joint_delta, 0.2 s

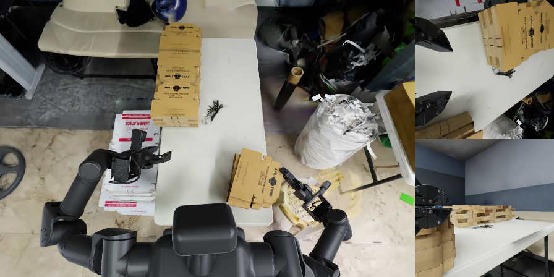R joints 12 -29 -37 -73 -79 75 47, 374 -379 128, 77 64 0, 0 0 -100, 5. L joints -18 56 -2 -128 130 68 58, 407 183 280, 53 -41 -74, -38 -90 23, 71. Camera 60 -12 1241, 39 0 -92, 2 -100 1

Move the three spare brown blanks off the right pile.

R500506480486482520470495 L500500500500500500500499
